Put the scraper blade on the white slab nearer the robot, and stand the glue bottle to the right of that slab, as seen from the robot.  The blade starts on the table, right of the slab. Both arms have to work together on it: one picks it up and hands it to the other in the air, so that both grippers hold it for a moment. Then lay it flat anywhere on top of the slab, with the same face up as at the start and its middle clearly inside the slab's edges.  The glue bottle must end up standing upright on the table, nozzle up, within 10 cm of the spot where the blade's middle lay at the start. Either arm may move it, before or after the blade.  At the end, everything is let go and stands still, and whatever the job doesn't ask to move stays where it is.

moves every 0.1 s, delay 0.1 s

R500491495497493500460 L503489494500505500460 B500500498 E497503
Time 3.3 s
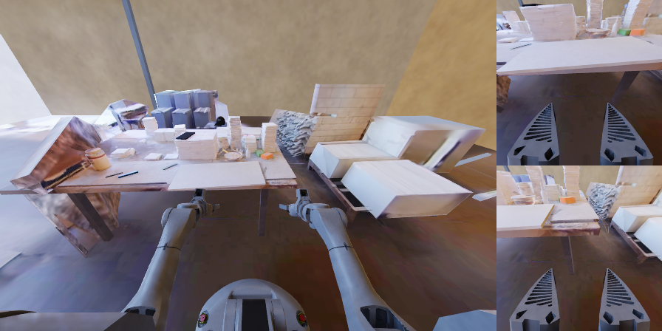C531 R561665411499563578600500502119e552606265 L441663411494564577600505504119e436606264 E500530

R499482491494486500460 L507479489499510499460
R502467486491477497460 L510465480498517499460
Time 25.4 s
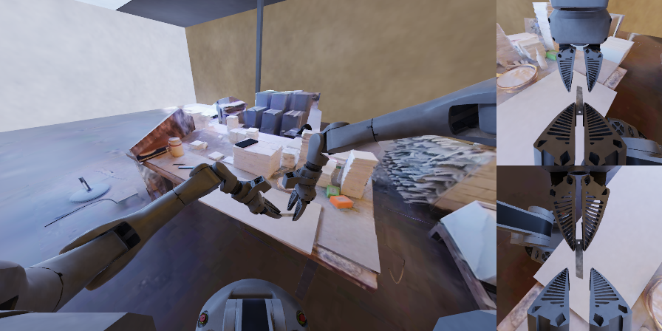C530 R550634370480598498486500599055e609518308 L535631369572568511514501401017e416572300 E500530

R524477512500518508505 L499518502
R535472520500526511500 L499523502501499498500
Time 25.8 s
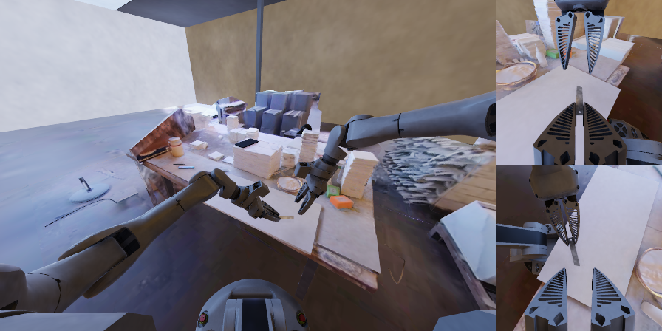C530 R559626375468595504513500599063e617519300 L535638370574566511514501401017e416575298 E500530

R546496538503528509500 L500511500
R546499536503527509500 L500506500
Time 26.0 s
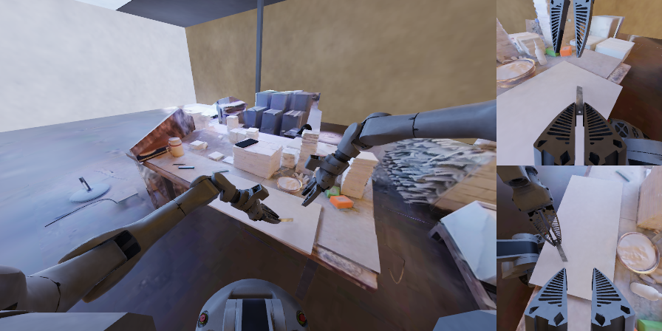C530 R567623384463592513532499595063e620521297 L535641370574566511514501401017e416576298 E500530

R545499536504527509500 L500503500
R546500535505527508500
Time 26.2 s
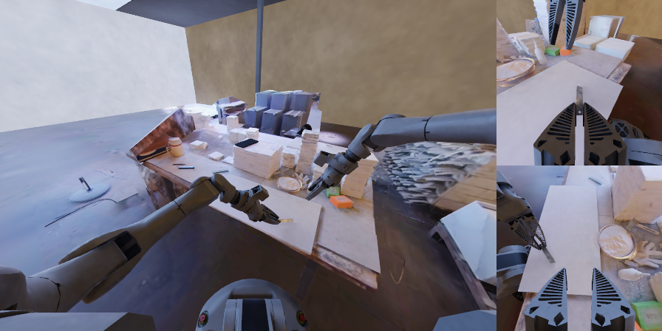C530 R575622392460589524549499587063e621524294 L535642370574566511514501401017e416576298 E500530

R546501534506527507500
R546501534506527507500
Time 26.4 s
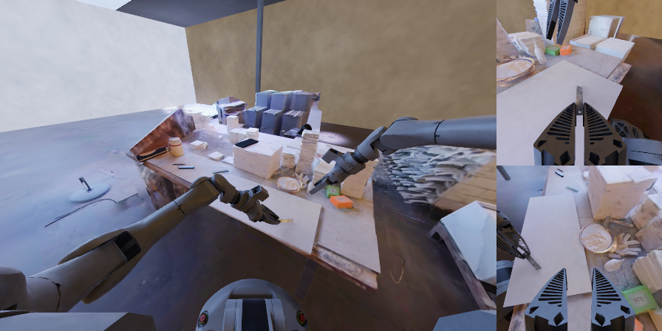C530 R583621401461585536565498576063e623526292 L535642370574566511514501401017e416576297 E500530

R540506533506523507500
R533512532507520505500
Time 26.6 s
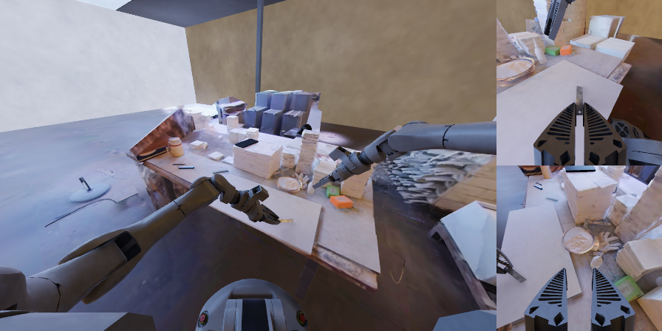C530 R592620409464581547578499562063e624529290 L535642370574566511515501401017e416576297 E500530

R515517522505511503500
R501520511502503502500
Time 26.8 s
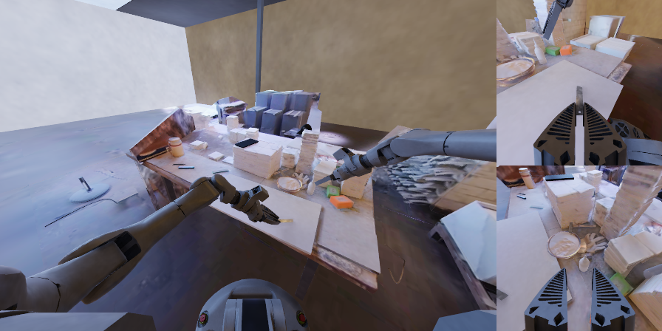C530 R597622415468577555586498552063e624532290 L535642370574566512515501401017e416576297 E500530

R497513505
R498506500
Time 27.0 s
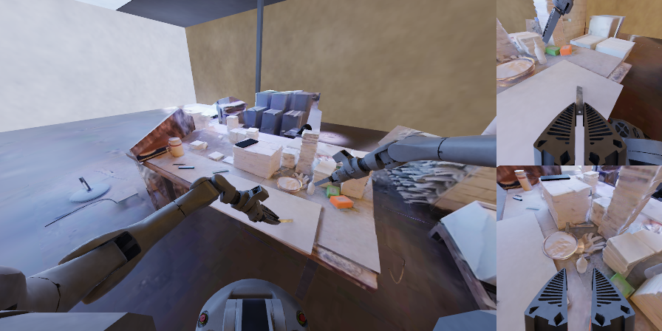C530 R597625417468576557586499551063e623534290 L535642370574566512515501401017e416576297 E500530

hold
hold
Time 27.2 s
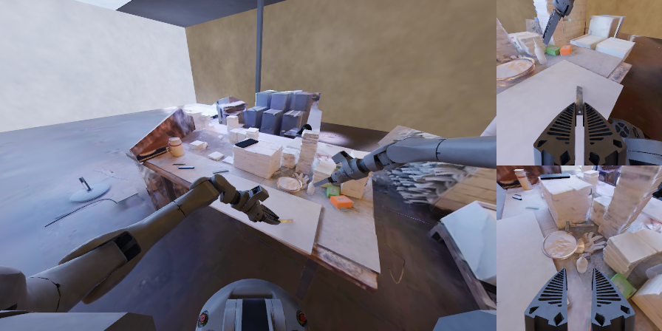C530 R597626417468576557586499551063e623534291 L535642370574566512515501401017e416576297 E500530

hold
R497507506 L500501500
R495514512 L500503500
R492523518 L500503501
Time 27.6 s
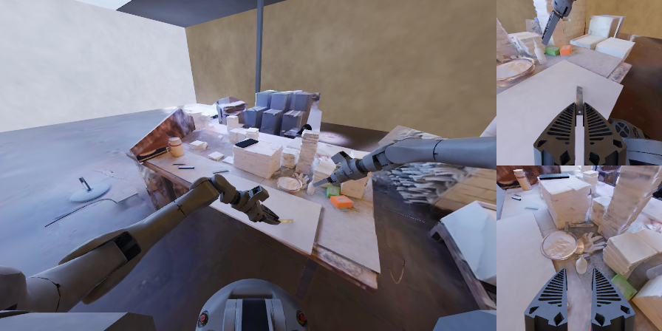C530 R597628419468576557587499550063e622535293 L535642370574566512515501401017e416576297 E500530

R489528521 L500503501
R489526517 L501502500499500501528
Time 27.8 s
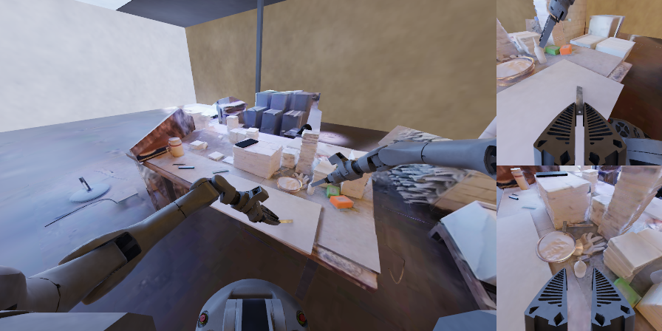C530 R596632424468575557587499550063e618538297 L535643370574566512515501401017e416576297 E500530

R489522512 L500501500499500501528
R492515507500500501469 L500499501500500500517
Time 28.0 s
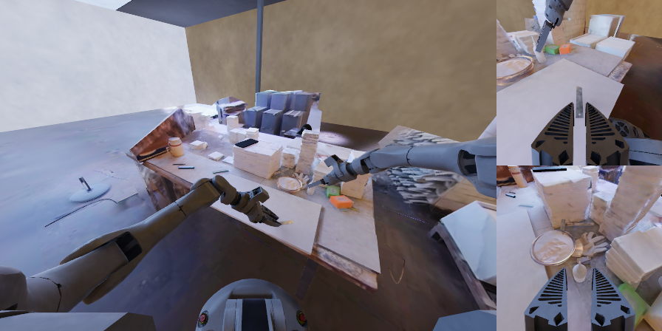C530 R594636427468576557587499550063e614541301 L535644370574567511514501401034e417576298 E500530

R494511504500500501469
R498506501500500500487 L495494500
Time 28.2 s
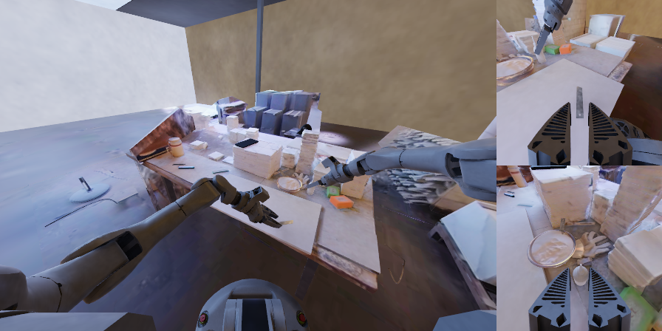C530 R592638429468575558587499550041e612543302 L535644370574567511514501401043e417576298 E500530

R499504499 L491488500
R500504497 L484480498499500501500
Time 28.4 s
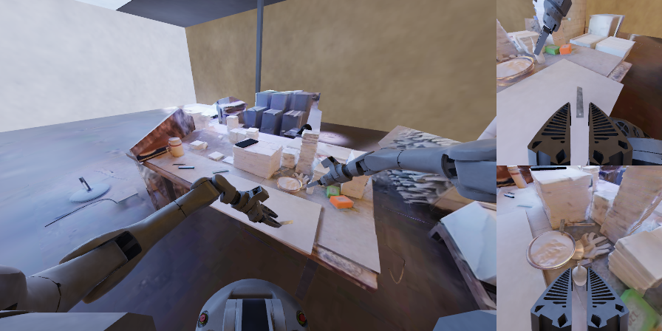C530 R592639430467575558587499550036e611544303 L534642370574567512514501401043e416576298 E500530

R501504497 L480475496499500502500
R501504497499499500507 L476471496499500502500
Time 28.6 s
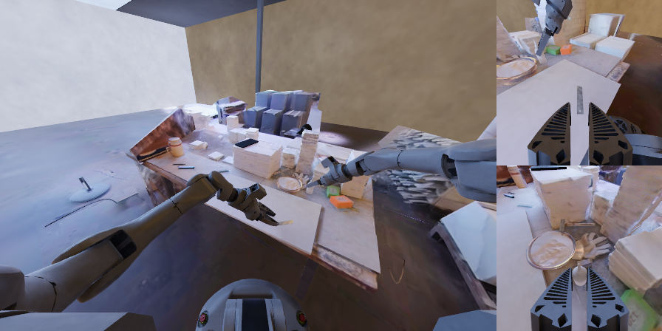C530 R592639430468575558587499550036e611544303 L531639369573568511514501401043e413574297 E500530

R501504497 L475470495499500503500
R501499497 L474470496499500503500
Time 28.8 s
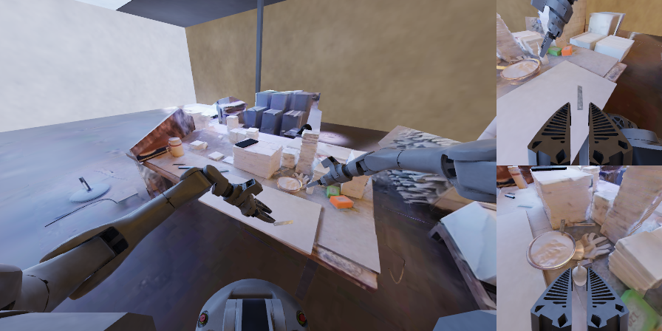C530 R592639430467574558586499550036e611544303 L526633369571569511514501401043e410571297 E500530

R501493497 L474469496499500503500
R501485497 L484481497
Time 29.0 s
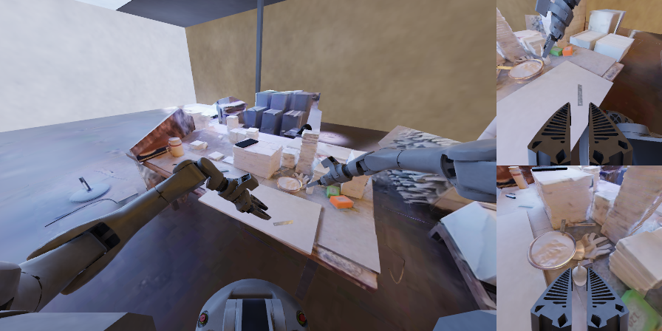C530 R591638429466575558586500551036e611544303 L520627368570571511514501401043e407568297 E500530

R503478499 L495492498
R504486499 L500497497
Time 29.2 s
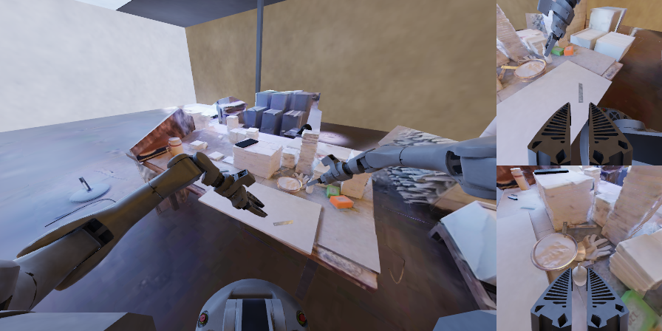C530 R591635429466575557586500551036e612542303 L517624368568572511515501401043e405566297 E500530

R505496499 L501497498e497494502
R505502497 L501497498e497494502
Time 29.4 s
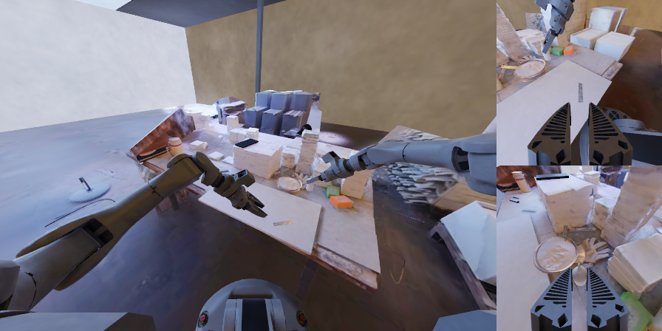C530 R591632430466574558586500551036e613540302 L518624368569572511515501401043e404566297 E500530

R505503497
R504503497
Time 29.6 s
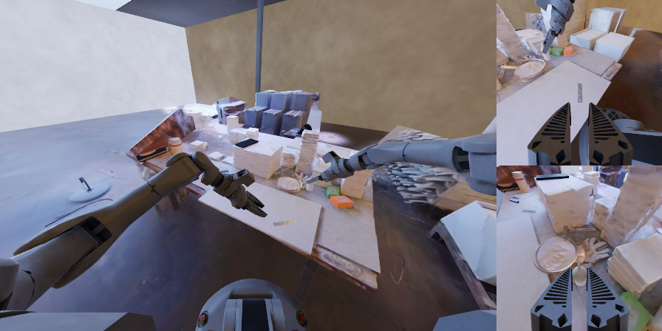C530 R591632430466574558586500551036e613540302 L517624368569572511515500401043e404565297 E500530

R504503497
R503503498
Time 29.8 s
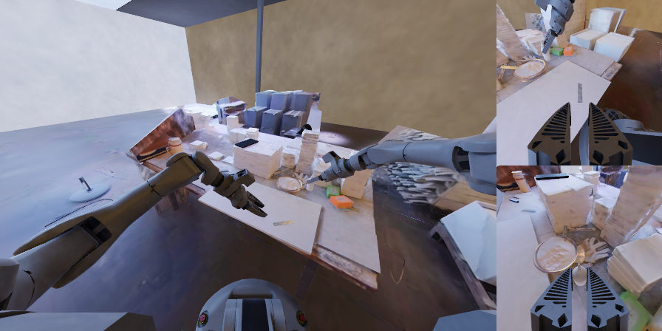C530 R591631429466574558586500551036e613540302 L517624368569572510515500401043e404565297 E500530

R503503498
R502503498
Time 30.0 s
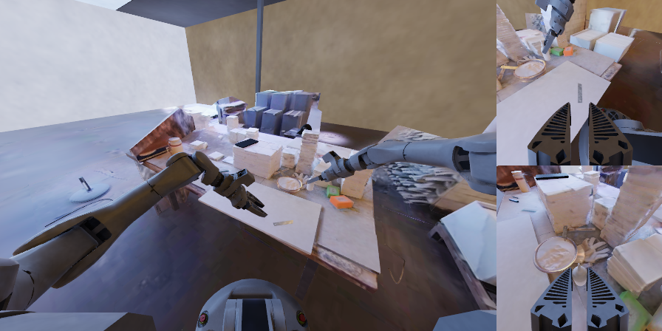C530 R591631429466575558586500551036e613540302 L517624368569572510515500401043e404565297 E500530

R502502498
R502502498
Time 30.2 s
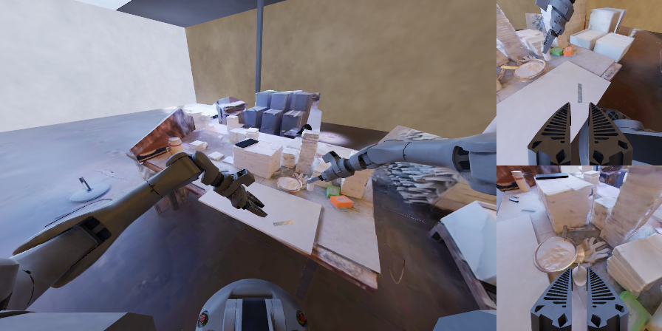C530 R591631429467575558586500551036e613540302 L517624368569572510515500401043e404565297 E500530

R501502499
hold
hold
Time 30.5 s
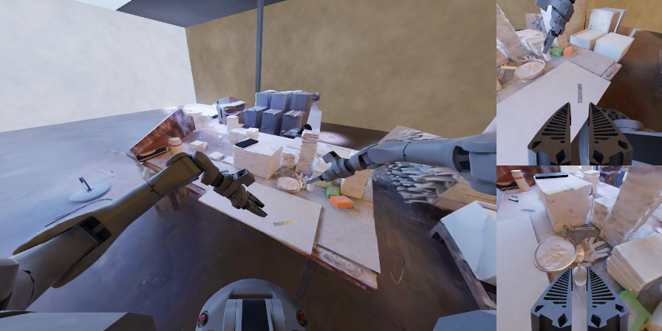C530 R592632429467575557586499551036e613540302 L517624368569572510515500401043e404565297 E500530

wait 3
R500500489500496500505
R501499478500492500500
R502496464500486500500
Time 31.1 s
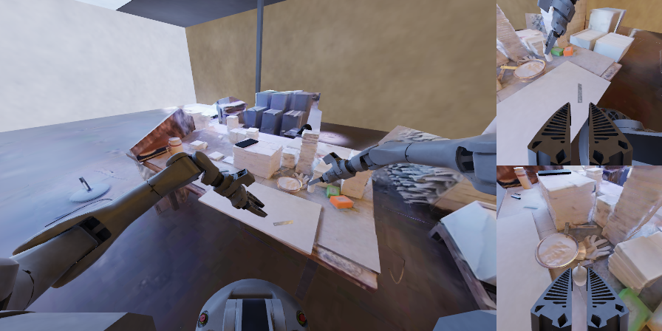C530 R592633426465576555584499554036e615539300 L517624368569572510515500401043e404565297 E500530

R502494453501482500500
R503493449501481501500
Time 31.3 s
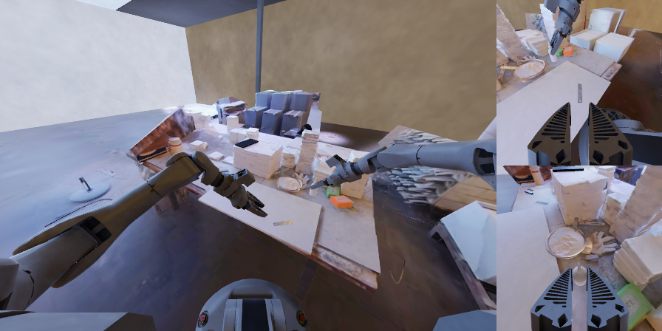C530 R592633416459576550577499564036e619538296 L517624368569572510515500401043e404565297 E500530

R503492450501480502500
R503492450501480501500
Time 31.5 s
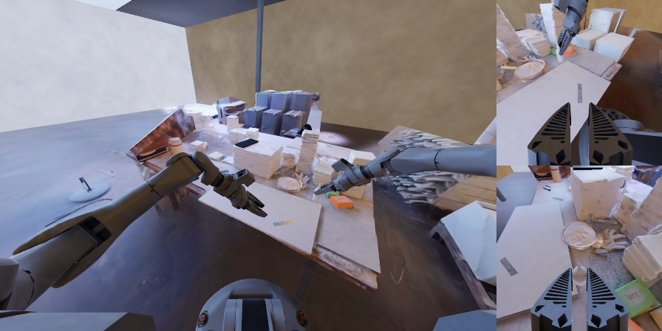C530 R592633405452576543567500575036e623537290 L517624368569572510515500401043e404565297 E500530

R504494449501481501500
R502494449501480501500
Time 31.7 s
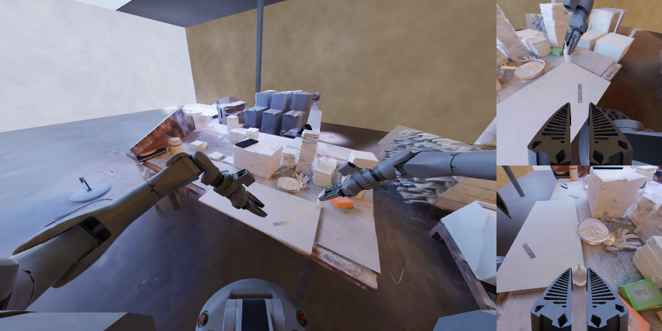C530 R593632394446576536555500584036e625537286 L517624368569572510515500401043e404565297 E500530

R503495449501480501500
R503496451502481501500
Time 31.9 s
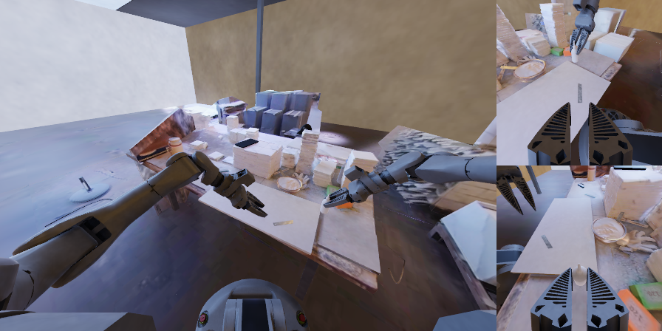C530 R594631382441576527542500591036e627537282 L517624368569572510515500401043e404565297 E500530

R504499452502482500500
R502509469501488500500
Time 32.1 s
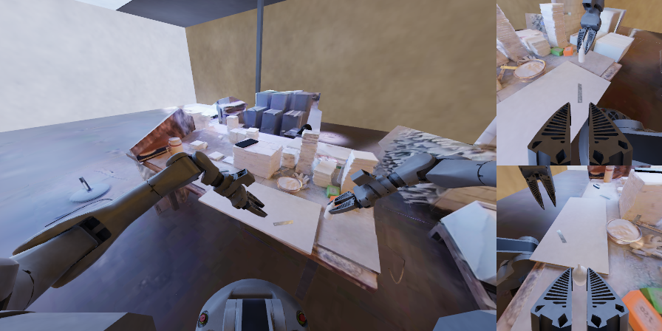C530 R595631372438576519529500596036e628537279 L517624368569572510515500401043e404565297 E500530

R500518486500494501500
R499518493
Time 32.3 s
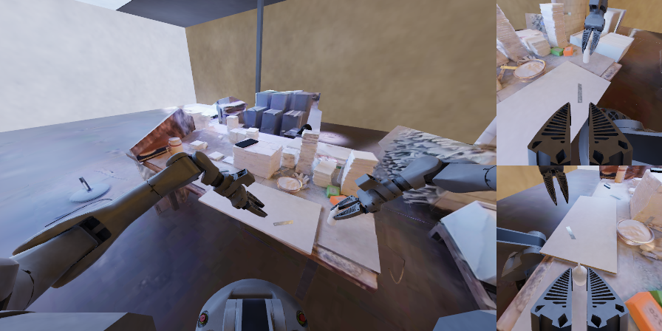C530 R595633367437576515522499598036e628538278 L517624368569572510515500401043e404565297 E500530

R498512497e498498505
R497507500e499496504
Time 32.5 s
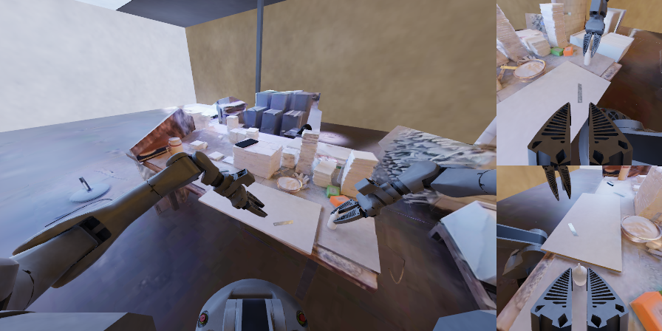C530 R595637365436575514521500598036e627540280 L517624368569572510515500401043e404564297 E500530

R499504504
R500505501
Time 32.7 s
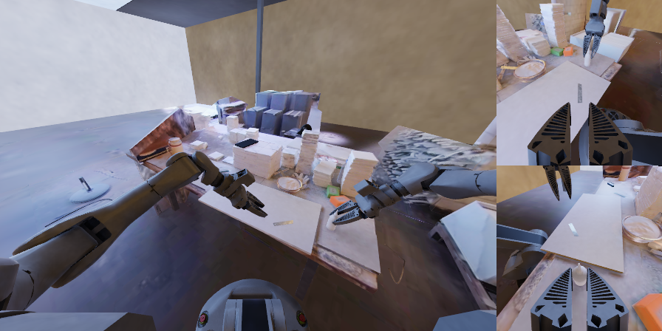C530 R595638366435575514520500598036e627539281 L517624368569572510515500401043e404564297 E500530

R500504499
R500504499
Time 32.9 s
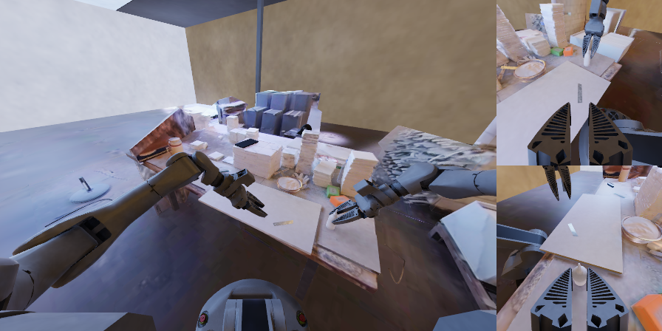C530 R595638367435575514520499598036e627539281 L517624368569572510515500401043e404564297 E500530

R501504498
R501503498
R501503498
R501504498
R500504498
R501503498500501499540
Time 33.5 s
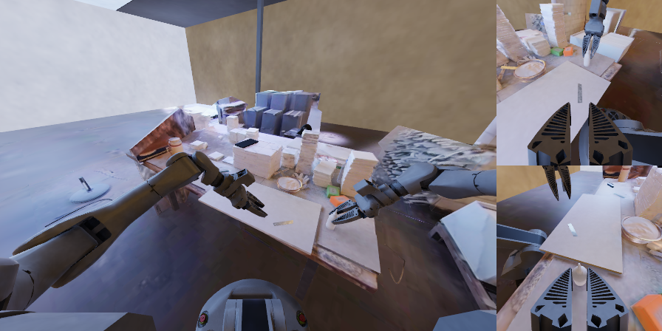C530 R595638367435575514520499598035e627539281 L517624368569572510515500401043e404564297 E500530

R501503498500501499540
R500500500500500500523
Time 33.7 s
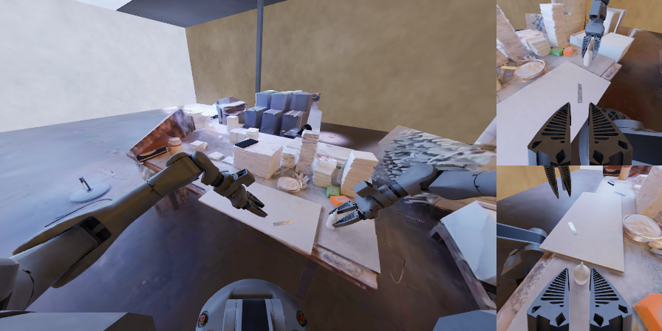C530 R595639366436576514521499598061e627539281 L517624368569572510515500401043e404564297 E500530

R499500501500500500505
R498499501
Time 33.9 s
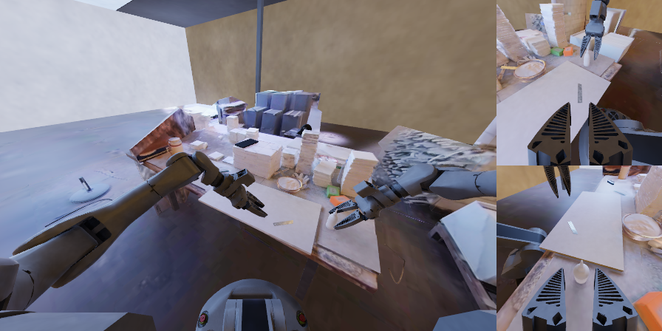C530 R596639366437576514521499598074e627539281 L517624368569572510515500401043e404564297 E500530

R498499501
hold
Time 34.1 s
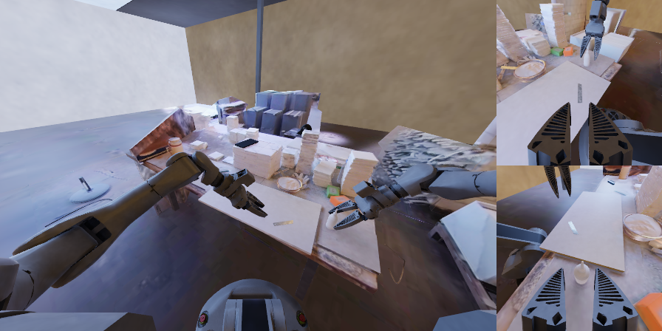C530 R595639366436576514521500598075e627539281 L517624368569572510515500401043e404564297 E500530

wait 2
R511484499
R523468496
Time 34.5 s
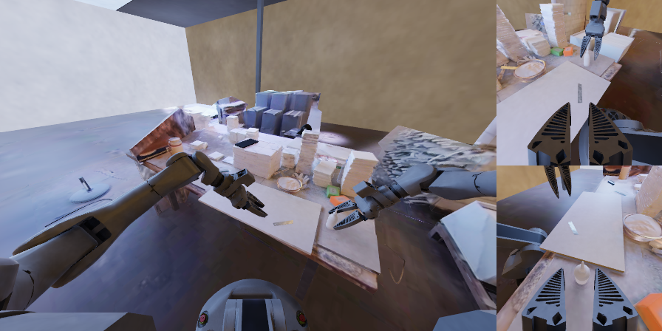C530 R595638365436576514521500598075e627539280 L517624368569572510515500401043e404564297 E500530

R529461496
R530459498
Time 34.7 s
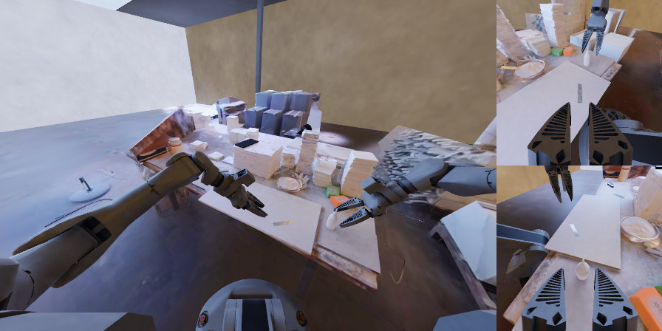C530 R600632364436576513520500598075e628537279 L517624368569572510515500401043e404564297 E500530

R524466500
R518472502
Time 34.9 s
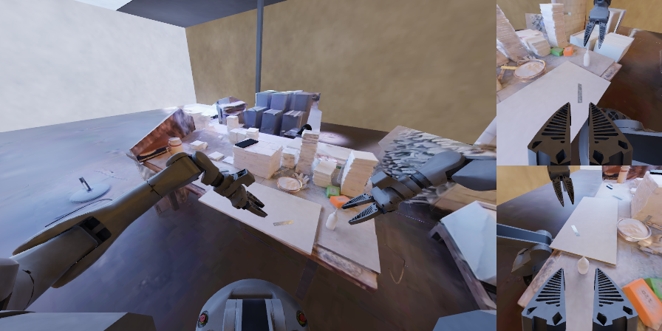C530 R606625362436576513521501598075e629535277 L517624368569572510515500401043e404564297 E500530

R509483504e501491501
R503491506e500493502
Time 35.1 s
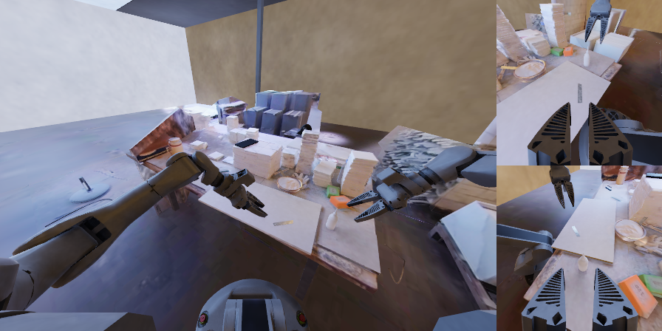C530 R609621361436576513521501598075e629534277 L517624368569572510515500401043e404564297 E500530

R500496503
R499497503
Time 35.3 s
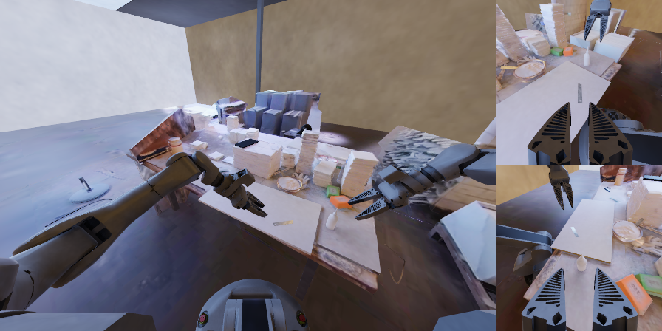C530 R609620362436576514521500598075e629533277 L517624368569572510515500401043e404564297 E500530

hold
hold
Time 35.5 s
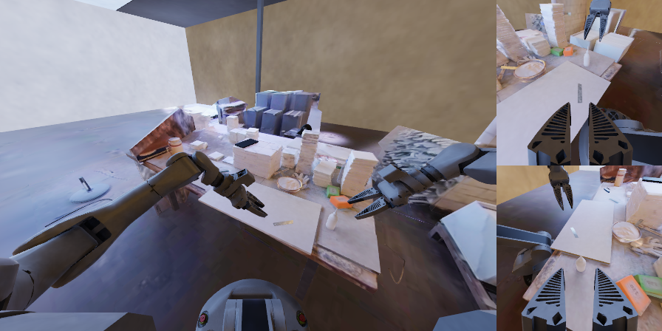C530 R609619363436576514521500598075e629533277 L517624368569572510515500401043e404564297 E500530

hold
hold
